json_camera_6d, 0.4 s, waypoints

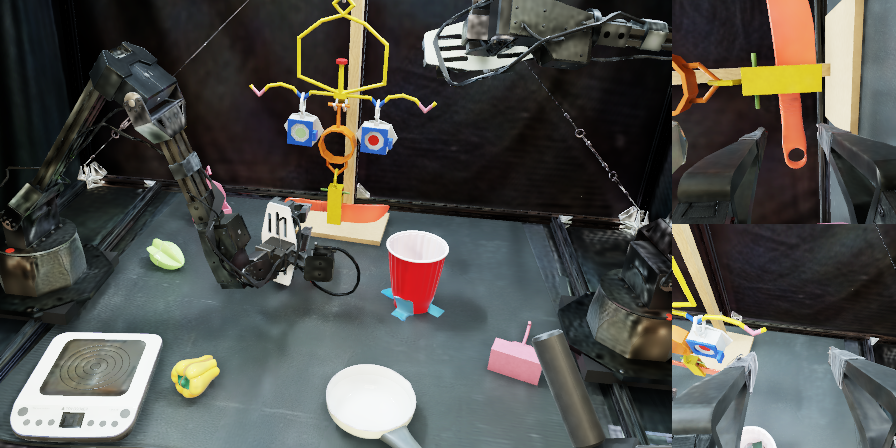R 193 -232 937, 0 -3 100, 100 -5 -1, 53. L -52 -9 1132, 48 -40 78, -4 88 47, 37. Camera 618, 4 -88 -47
{"right": {"position": [0.193, -0.232, 0.937], "rotation": [-0.051, -0.998, -0.027, 0.999, -0.051, -0.006], "gripper": 0.053}, "left": {"position": [-0.052, -0.009, 1.132], "rotation": [0.876, 0.260, -0.406, -0.043, 0.881, 0.471], "gripper": 0.037}}

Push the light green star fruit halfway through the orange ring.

{"right": {"position": [0.193, -0.232, 0.937], "rotation": [-0.050, -0.998, -0.026, 0.999, -0.050, -0.006], "gripper": 0.053}, "left": {"position": [-0.057, -0.010, 1.125], "rotation": [0.879, 0.245, -0.409, -0.029, 0.884, 0.467], "gripper": 0.038}}
